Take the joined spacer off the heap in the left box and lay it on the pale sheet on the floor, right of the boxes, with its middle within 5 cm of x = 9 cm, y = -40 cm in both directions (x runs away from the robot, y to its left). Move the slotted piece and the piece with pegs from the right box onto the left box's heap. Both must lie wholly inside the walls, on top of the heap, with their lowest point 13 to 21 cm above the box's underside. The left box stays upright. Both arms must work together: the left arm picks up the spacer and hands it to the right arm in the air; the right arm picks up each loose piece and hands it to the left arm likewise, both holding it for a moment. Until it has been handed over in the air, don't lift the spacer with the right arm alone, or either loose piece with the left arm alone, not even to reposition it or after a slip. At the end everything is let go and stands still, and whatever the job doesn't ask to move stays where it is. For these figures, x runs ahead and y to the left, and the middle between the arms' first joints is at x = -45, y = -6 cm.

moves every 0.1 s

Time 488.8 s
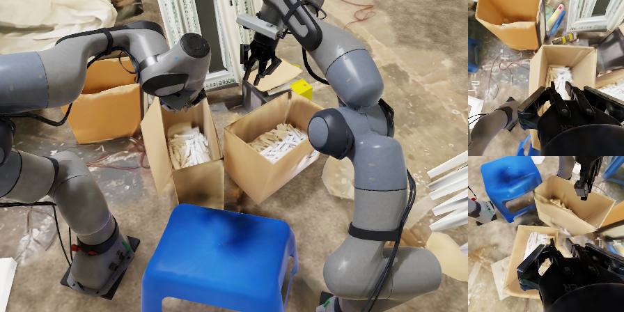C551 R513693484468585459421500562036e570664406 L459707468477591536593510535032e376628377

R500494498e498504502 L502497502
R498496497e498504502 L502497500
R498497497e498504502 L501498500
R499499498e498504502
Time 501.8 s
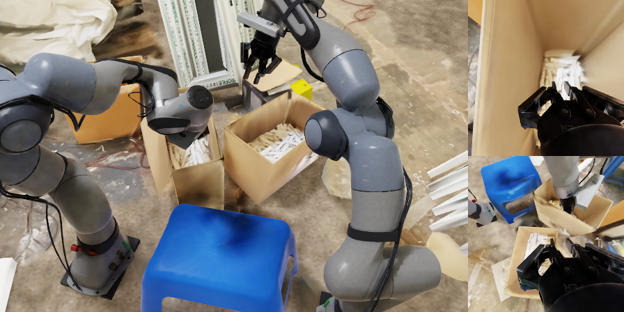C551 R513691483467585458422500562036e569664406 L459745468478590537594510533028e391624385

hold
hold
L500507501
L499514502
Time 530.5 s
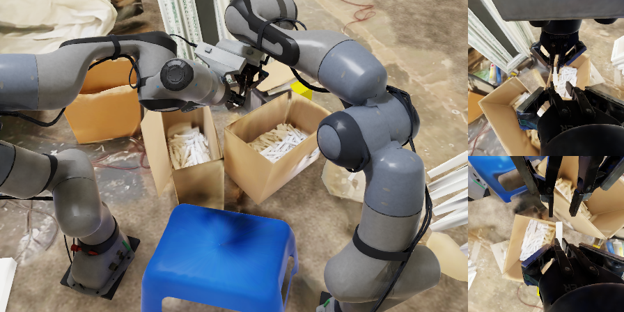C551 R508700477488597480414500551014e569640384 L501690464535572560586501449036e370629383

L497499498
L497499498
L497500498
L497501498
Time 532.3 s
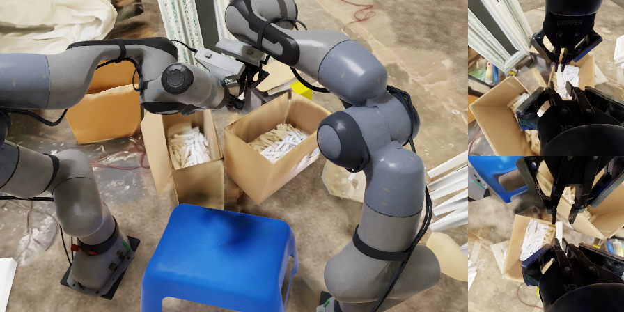C551 R508700477488597480414500551014e569640384 L501698468535573559586500449036e373628383

L513512514
L511505511
L510501510
L510501510502500499464
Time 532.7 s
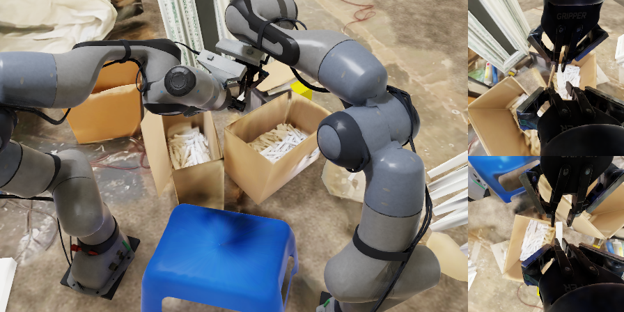C551 R508700477488597480414500551014e569640384 L502700469536572559586500448036e376627384

L509502509501500499464
L507503507501500500465
L505503505500500500480
R499501498 L501502504500499501486
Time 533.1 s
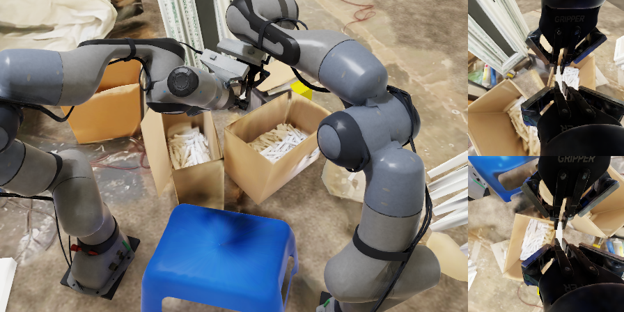C551 R509700478488597481414500551014e569640384 L504700470537572560585499448014e378627385

R497500497 L499502503500500501486
R496500496 L498501503500499501486
R495500496 L498501503
R495500496 L498501502
R495500496 L498501502
R495499496 L498501502
R495499496 L498501502
R495499496 L498500502
R495499496 L498500502
R495499496 L498500502
R495499496 L498500502
R495499496 L498500502
R495499496 L498500502
R495499496 L498500502
R496499497500499500514 L498500502
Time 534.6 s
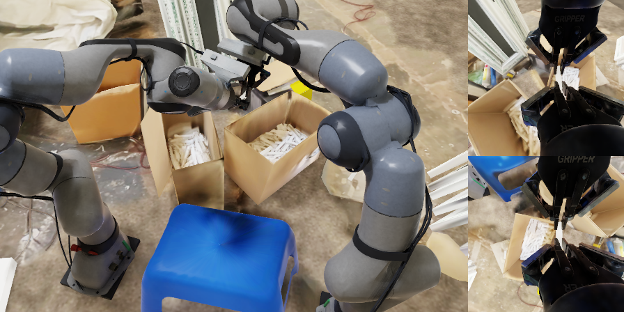C551 R509700478488597481414500551014e569640384 L505701471536572560586500448014e379626386

R496499497500499500513 L498500502
R496499498500499500513 L498500502
R498500499500499500506 L498500501
R511500513500502500500 L491497487
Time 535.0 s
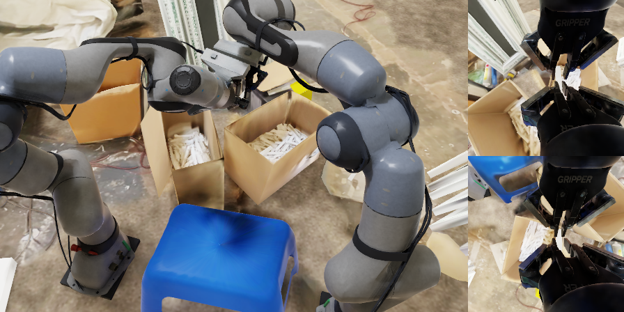C551 R507700476489597480413500549027e568640383 L504701472535572560586500449014e379626386

R523501526500503500500 L483493475500499500490
R541516526498510503500 L467491476498489501490
R554531523497515506500 L451490479495479501490
R565550517496521509500 L437490486492470502490
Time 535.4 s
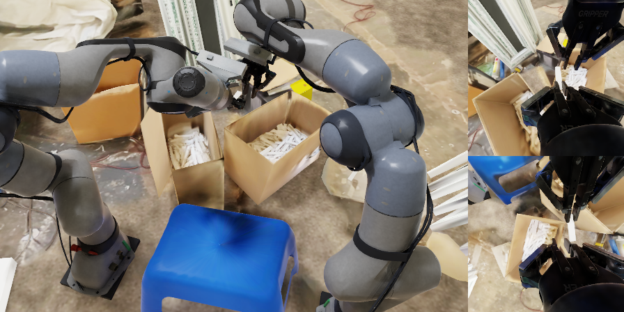C551 R515703479484596478418499557027e572640384 L497701471524574563592503462014e377627384

R570563508495523510500 L433490491491467501490
R561570501496520508500 L433491496491465502490
R549571497498517506500 L435493499490464502490
R529572499500511503500 L438495500490464502490
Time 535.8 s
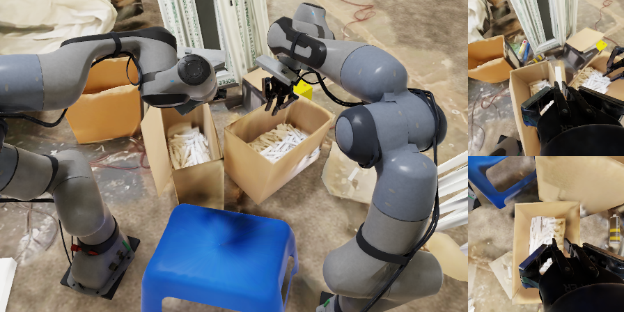C551 R530722480471593476430497571027e579638382 L479698473500578562600505494014e373629380

R515572502502507501500 L441496500489464502490
R506572506502504501500 L446505499489466502490
R502572511502502501500 L452513499490468502490
R501568515 L470535496491477501490
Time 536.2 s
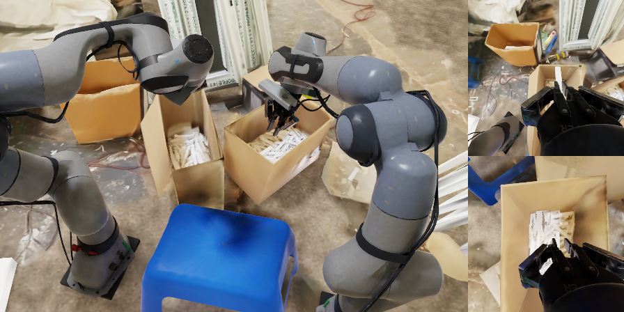C551 R533745478469592477434497575027e579639384 L458698477474582551594508534014e376628378

R500564518 L486553493493486500490
R500551519 L497564489494493500490
R501540518 L502570487495497499490
R503524517503500500500 L502566488496500498490
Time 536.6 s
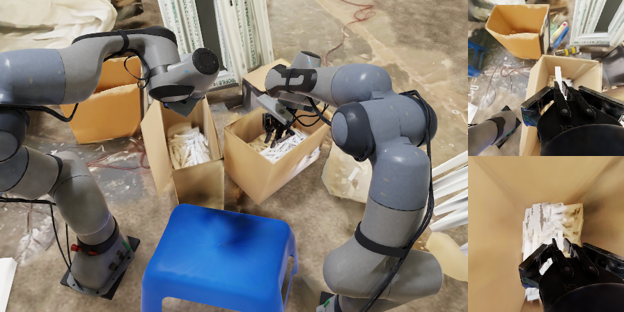C551 R532760478469592476435497576027e579644390 L456714477468584545590511543014e382626381

R504512517503500500500 L500560491498501498490
R505505516504500500500 L499554493
R505503516504500500500 L498552494
R505503515503500500500 L498553494
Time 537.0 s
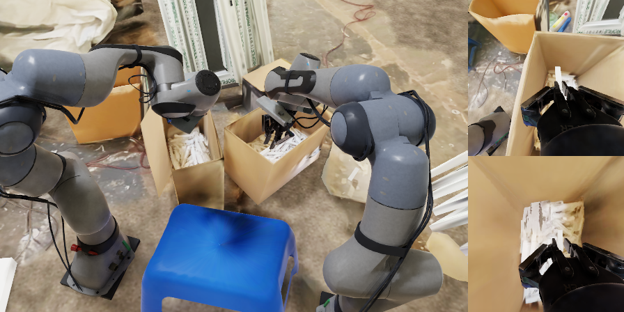C551 R532762479469592477435497576027e579645391 L457729476468584544590511543014e387625385

R505503514 L498555494
R505503513 L498550493
R503503511 L499544493
R501503508 L499535494
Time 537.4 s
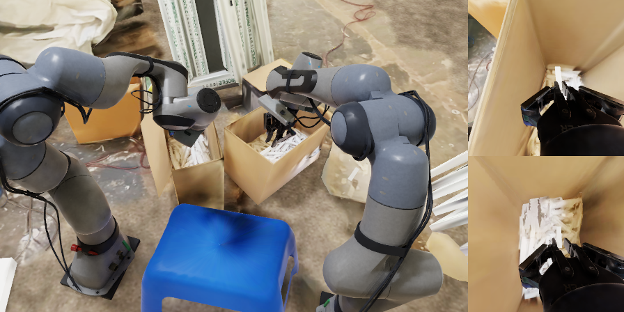C551 R533762481469593479435495576027e579645392 L456744476468584544590511542014e395624390

R499504505 L499528494
R499503503 L499524494
R499502501 L498522493
L498517493498501498490
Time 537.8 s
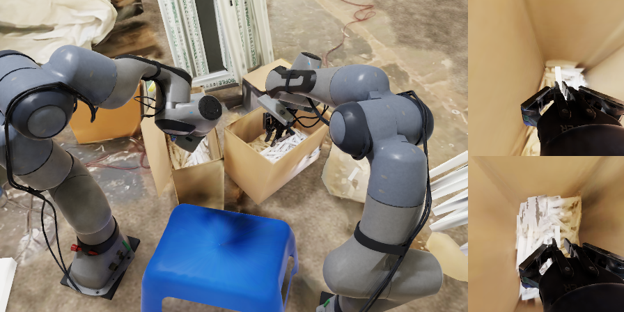C551 R533763482468592479435495576027e579646393 L457750477468584545590512543014e399624393

L498512492498501497490
R502498499 L499508492498501497490
R502499499 L499505493
R502499498 L499504493
R501499498 L499504493
R501499498 L499504493
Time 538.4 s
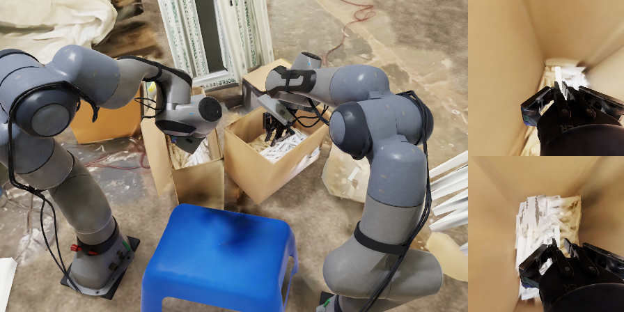C551 R533763483468592479435495576027e579647393 L457752476468584544590512543014e401624394

R501499498 L499504493
R501499498 L498503493
R501499498 L498501494
R501499498 L498499494
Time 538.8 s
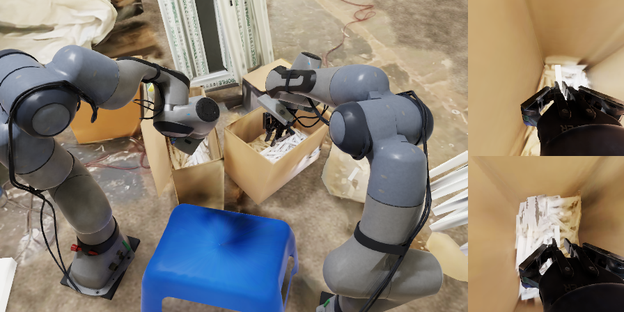C551 R533763483468592479435495576027e579647393 L457753476470585543590510542014e401624394

R501499498 L498497495
R501499498 L498496497
R501499498 L499496498
R501499498 L500496500
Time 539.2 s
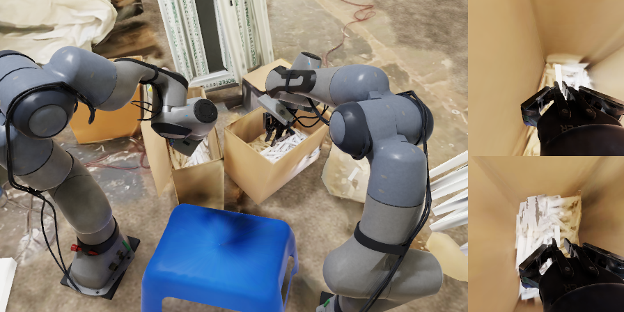C551 R533763483468592479435495576027e579647393 L456754474471586543590510542014e399624393

R501499498 L501496500
R501499498 L501497501
R500499498 L501498500
R500499498
hold
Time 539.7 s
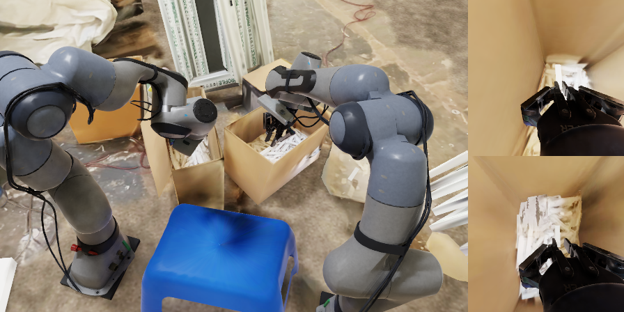C551 R533763483469592479435495575027e579646393 L456753474471585543591509541014e399624393

hold
hold
hold
hold
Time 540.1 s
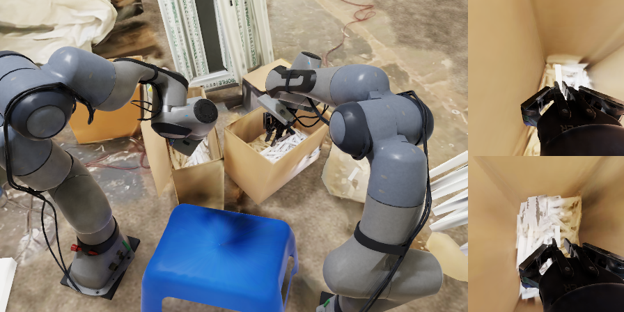C551 R533763483469592479434495575027e579646393 L456753474471585543590510541014e399624393

hold
hold
hold
hold
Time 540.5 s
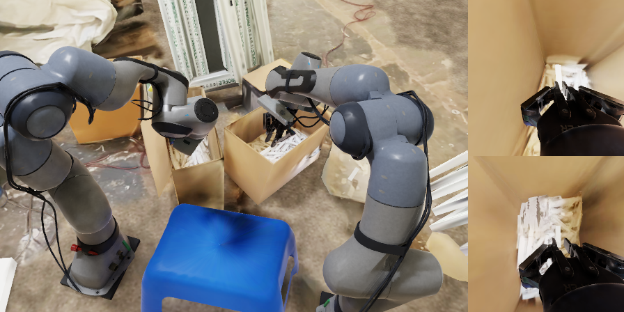C551 R533763482469592478434495575027e579646393 L456752475471585543590510542014e399624393

hold
R499509502 L500501500500500501514
R499516503 L500501500500500501512
R498521505 L500501500500500500512
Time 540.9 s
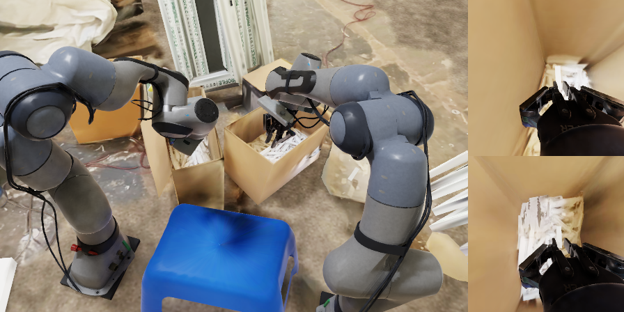C551 R533764481469592478434496575027e579646393 L456752474470585543590511542024e399624393

R498523507 L501501501500500500505
R497523508
R497522509
R497520508
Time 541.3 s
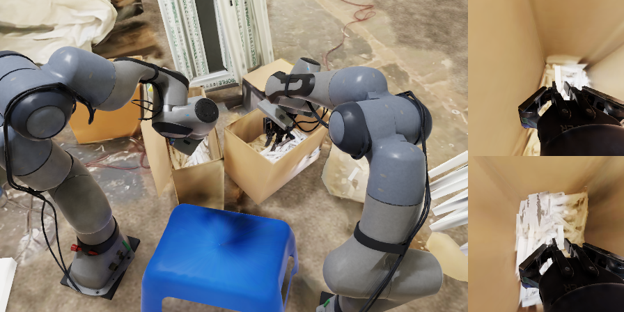C551 R533768481469592478435496576027e579648394 L456752474470585543590510542026e399624393

R497519508
R497518508
R498518508
R498515508
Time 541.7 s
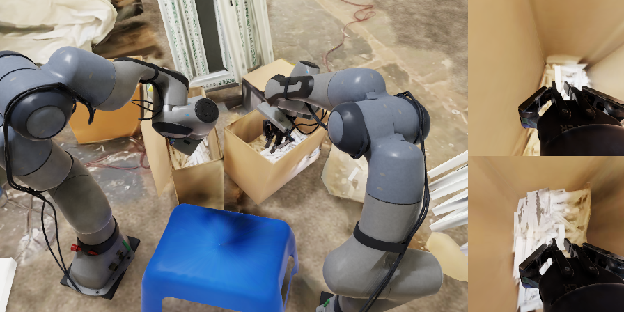C551 R533771481469592478435496576027e579649395 L456752474470585543590510542026e399624393

R498513508
R498510508
R498510508
R498510508
R498510508
R498510508
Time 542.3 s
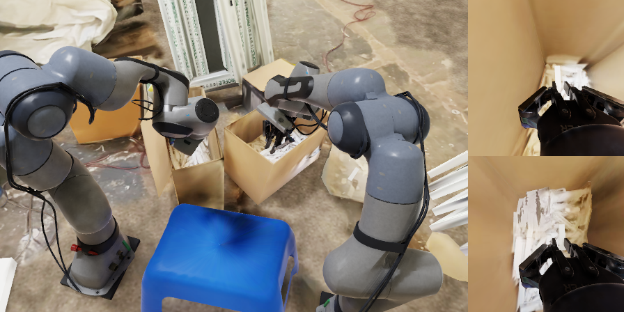C551 R533771481469592478435496576027e579649396 L456753475470585543590511542026e399624393

R498510508
R498510508
R498510508
R498510508
R498510508
R498510508
R498502508501500501505
R498495508501500501505
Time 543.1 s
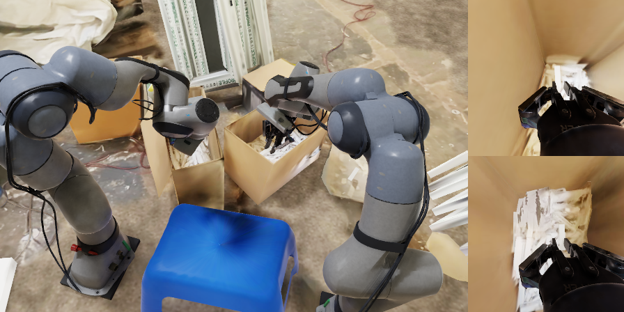C551 R533771481469592478435496576029e579649396 L456753475470585543590511542026e399624393

R498495508501500501505
R498496507
R498496505
R498497504
R498497504
R498497504
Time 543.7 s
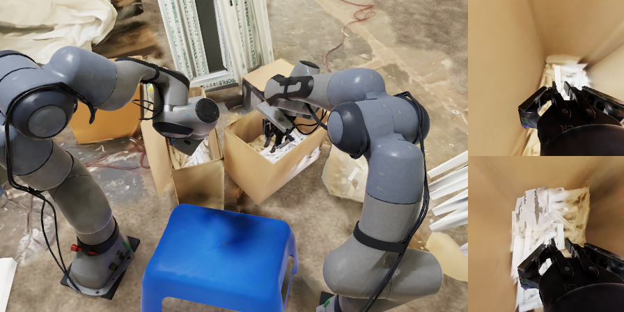C551 R533771482469593479435495576032e579649396 L456753475470585543590511542026e399624393

R499497504
R499498502
hold
R500499498
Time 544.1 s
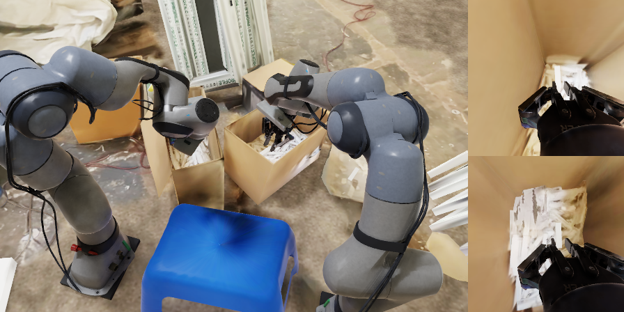C551 R533770484468593480435495576032e579650396 L456753475470585543590511542026e399624393

R500499498
R500498498
hold
hold
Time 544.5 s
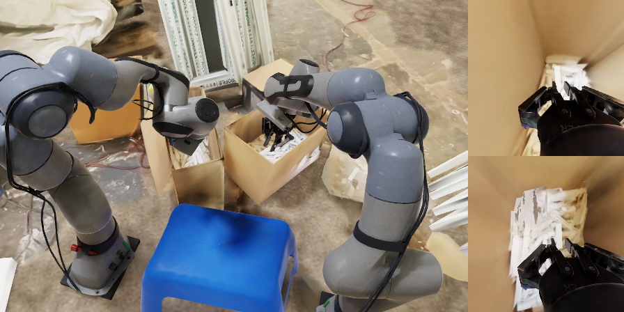C551 R532770483468592479435495576032e579650396 L456753475470585543590511542026e399624393

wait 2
R500502500
R500505500
R500506500
R499509500
R499511500
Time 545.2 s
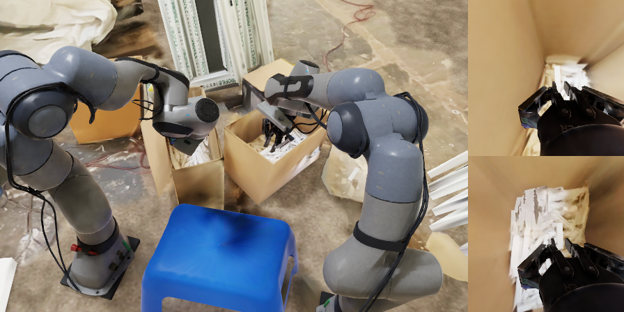C551 R533771483468592478435496576032e579650397 L456753475470585543590511542026e399624393

R499510501
R499508502
R499505503
R499505503
R499505503
R499505503
R499505503
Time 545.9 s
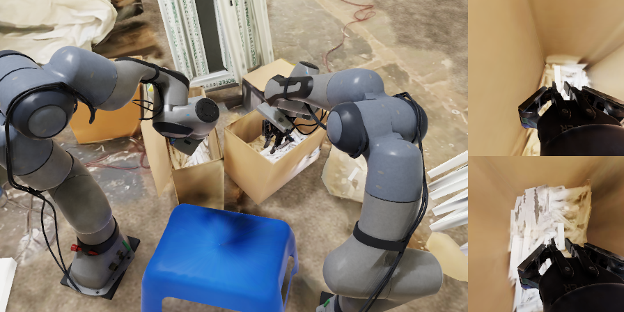C551 R533772483468592478435496576032e579651397 L456753475470585543590511542026e399624393

R499505503
R499505502
R499505501
R499505501
R499505501
R499505501
R499505501
R499504501501501500468 L499487500
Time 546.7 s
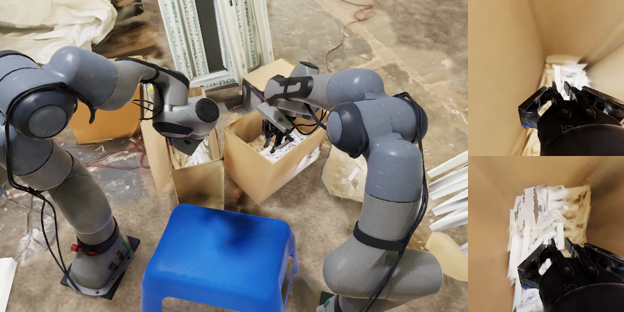C551 R533772483468592478435496576032e579651397 L456753475470585543590511542026e399624393

R499504501501501500468 L499473500
R499503501501501500469 L499456499
R499501499501501500484 L498441498
R499500499501500500486 L498433495
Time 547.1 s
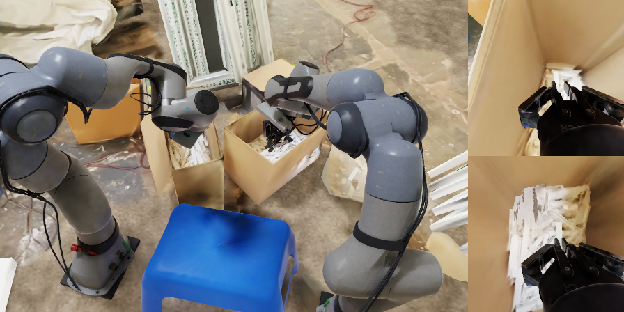C551 R533772483468592479435495576014e579651397 L456743477470584545590509543026e394624389

R499500499501500500486 L499431492
R500486498500500500486 L499432490
R501472496 L500435488497503501500
R501448495 L501430488497510500500
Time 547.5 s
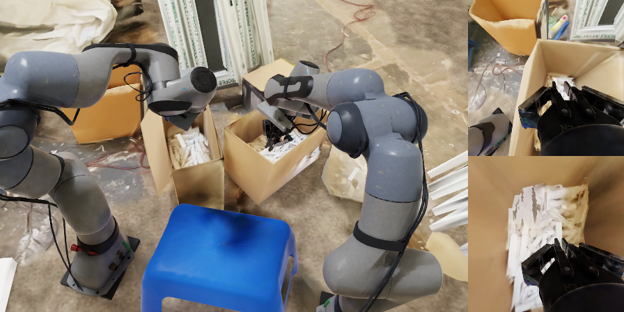C551 R533772484468593479435495576014e579651397 L456726477471584546590508542026e385625382

R502426492 L502424488497516499500
R504410489 L508421486498522498510
R505402486 L514421483498527498510
R502403485498501499490 L530442478497530497510
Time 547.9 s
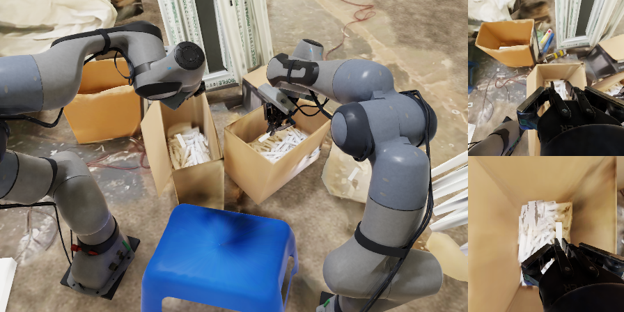C551 R533749485469593480433493574014e579643390 L460700477483583554598506521036e373629376

R497407485497499499490 L545462474497532498500
R481412487497493498490 L557482473497532498500
R467416490496488497490 L566493474497532498500
R454422494496483496490 L568497475497532498500
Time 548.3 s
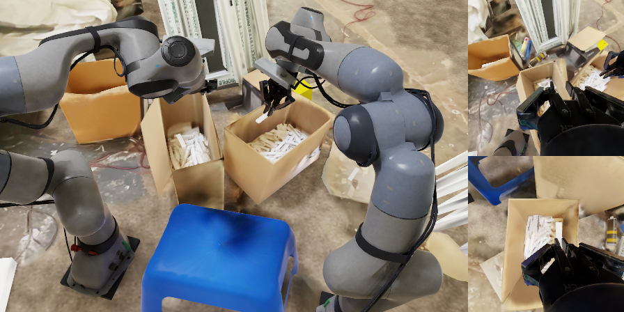C551 R526722482470592476426493567014e577640385 L475691471504581558599503489036e367631378

R449428498496480494490 L568499477497532499500
R455441498496483494490 L564500480498530499500
R462452498496487494490 L561500482498528500500
R476468495497493495490 L550499486497522500500
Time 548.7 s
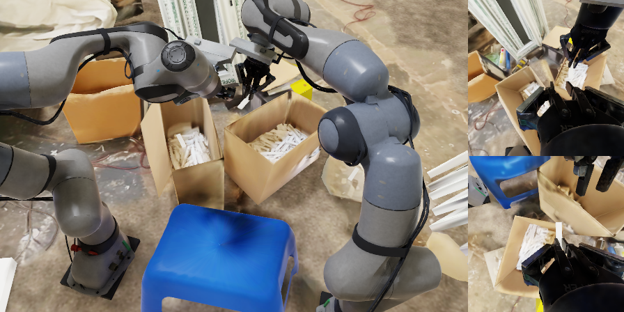C551 R512705479477592469415496552014e571644389 L490691467521580556593501464036e367630382

R487476491498498496490 L541499488497518501500
R498485492499501496490 L529499492497512501500
R505488493499502496490 L519499494497507502500
R508490494499502495490 L513499495497504502500
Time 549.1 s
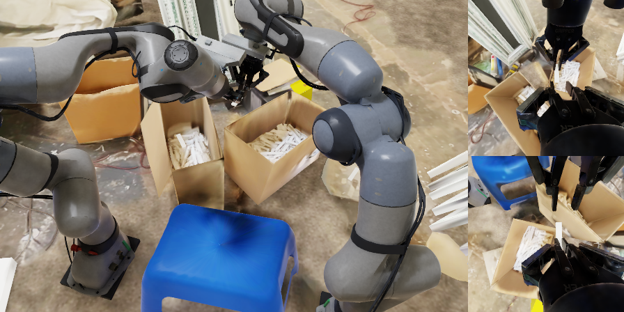C551 R506701478478592468413496549014e569647392 L498691465529580553588500452036e370629386

R508491493499502495490 L511499496497503502500
R508492494499502495490 L510500496497503501500
R508492494499502495490 L509500495497503502500
R506492495499501496490 L508501497497502501500
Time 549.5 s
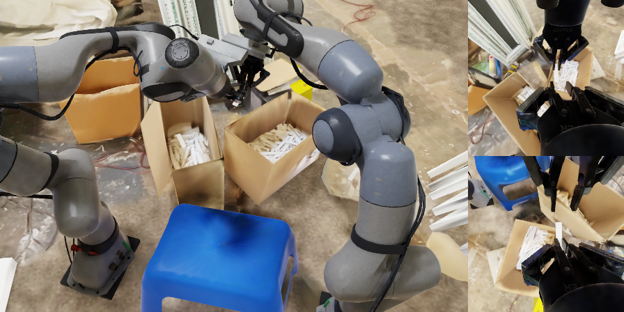C551 R508700478480593468413499550014e569647392 L500690464530581551587500450036e370629386

R504494496 L506501498
R503497498 L503501500
R502500499
L498500500
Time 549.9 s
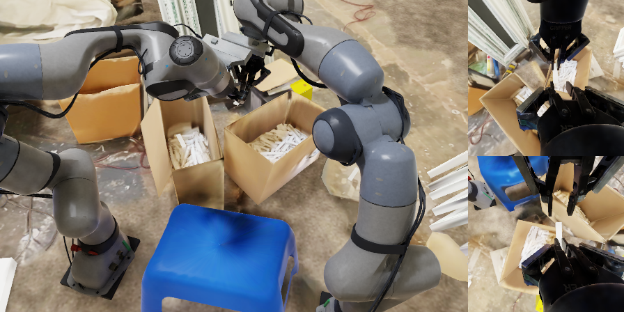C551 R508699477482593468414501551014e569647392 L502691464530582550586499449036e372628387

L497499499
L496499499
L497499499
L497499499
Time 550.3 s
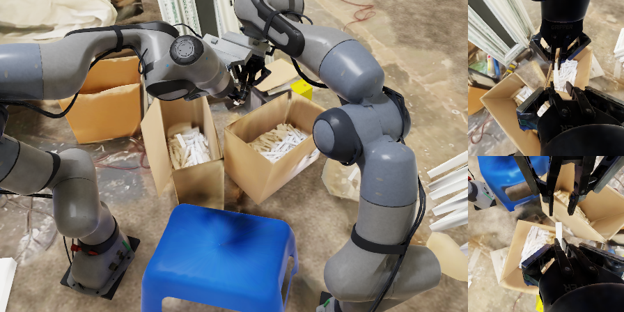C551 R509699477482593467414501551014e569647392 L501691464529582550586500450036e372628387

L497499499
L498499499
L498499499
L500506504
L502513509501501500500
L505520514
L508526518
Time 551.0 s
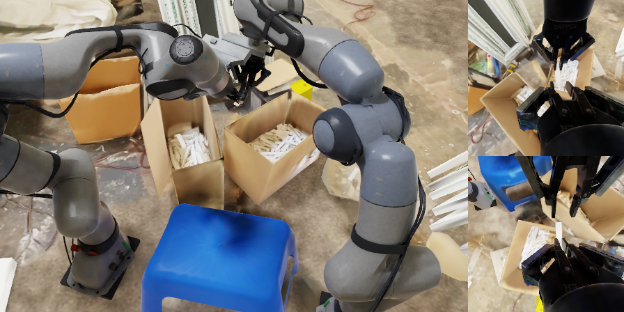C551 R509699477482593467414501551014e569647392 L501693466529582549586500450036e373628388

L511528519
L511526520
L509519516503501500500
L507512513503501500500
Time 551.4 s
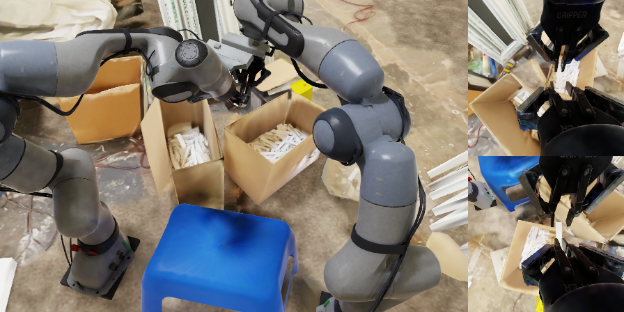C551 R509699477482593467414501550014e569647392 L502698468529583547586499450036e377627390

L505506511504501500500
L503503510504501499500
L503502510504501499464
L503503510504501499464
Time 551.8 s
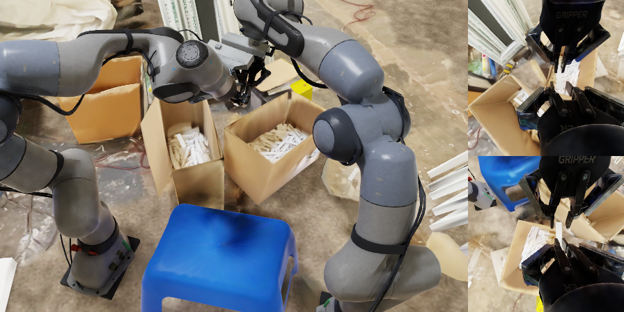C551 R509699477482593467414501550014e569647392 L503699469529583548586499449036e378626390

L502505508503501500465
L502506504502500500480
L500505503501500501487
R499498497 L499504502501499501487
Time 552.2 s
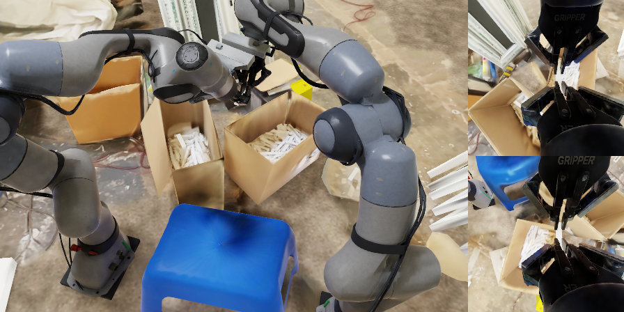C551 R509700478481593468414500551014e569647392 L504699471530582549585500448014e379626390

R499498496 L499504501500499500487
R499498496 L499503501
R499498496 L499503501
R499497496 L498503501
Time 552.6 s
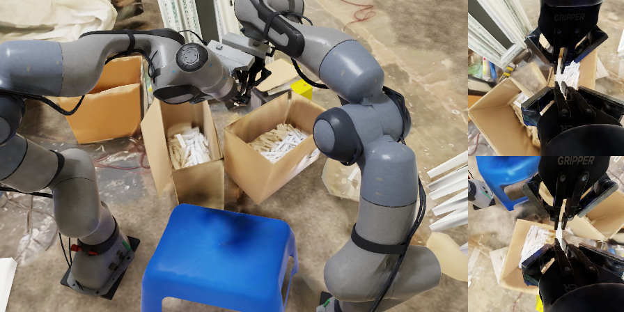C551 R509700478481593468414500551014e569647392 L504700471530581549585500448014e379626390

R499497497 L498502501
R499497497 L498502501
R499497497 L499502501
R499497497 L499502502
R499497497 L499502502
R499497497 L498502502
R499497497 L498502502
R499497498 L498502502
R499497498 L498502502
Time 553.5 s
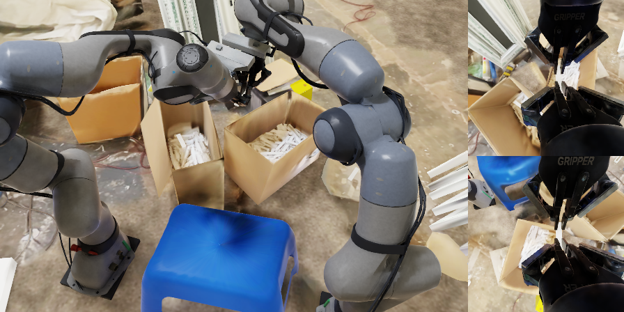C551 R509700477482593468414501550014e569647392 L504700470530581550585500448014e379626390

R499497498500500500514 L498502503
R499497499500500500513 L498502503
R499497500500500500513 L498502503
R500497502500501501507 L499501502
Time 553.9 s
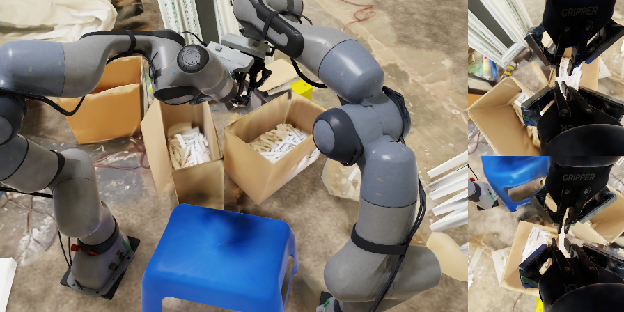C551 R509699475483592466413502549027e569646391 L503701471529582550586501449014e379626390

R509499518502502501540 L495493488500500500490
R519501531502503501540 L489487474500499499490
R542504528504503500540 L474486468497489500490
R561508523506503499540 L457485466494480502490
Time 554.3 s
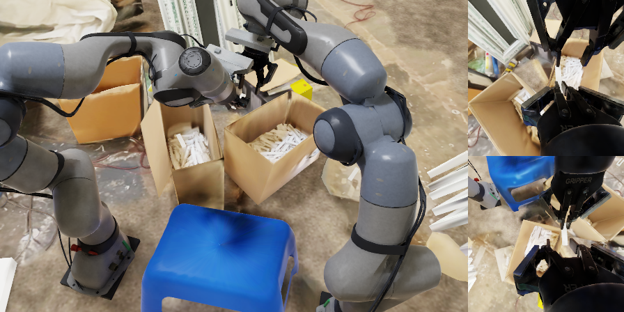C551 R514695476483593466413502549060e570645390 L500702469524583550589502455014e379626388

R578511512508503498534 L446484469492472503490
R589511500510502496521 L441485472490467503490
R595509489512502494509 L441487474488465503490
R596509482512502493500 L444488476487464503490
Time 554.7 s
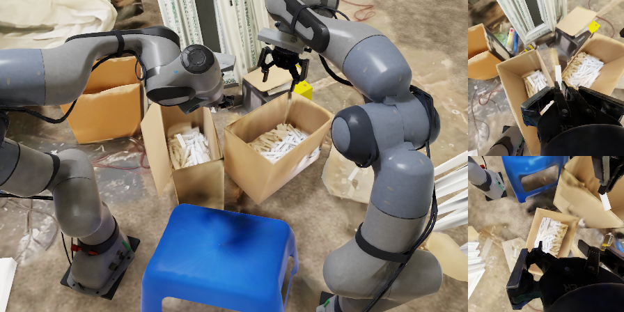C551 R537694476484595472413500549087e577638382 L484701464503587548599504488014e374628384

R596510479513502493500 L447488476487464503490
R596512479513502493500 L449488475487464503490
R596513480513502493500 L452495474487466503490
R596513481512502493500 L456501474487468502490
